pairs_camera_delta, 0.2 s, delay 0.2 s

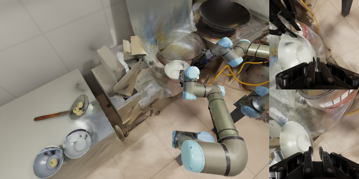R 455 -155 1157, -42 47 78, 89 36 26, 27. L 356 -76 1131, 9 7 99, 4 100 -7, 7. Camera 1122, -9 -55 -83

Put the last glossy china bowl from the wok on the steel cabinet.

R: position x=+68 y=-52 z=-45 rotation rx=-0.1 ry=-0.2 rz=+0.1 grip=+41 | L: position x=-24 y=+32 z=-16 rotation rx=-0.5 ry=-3.6 rz=-5.3 grip=-7
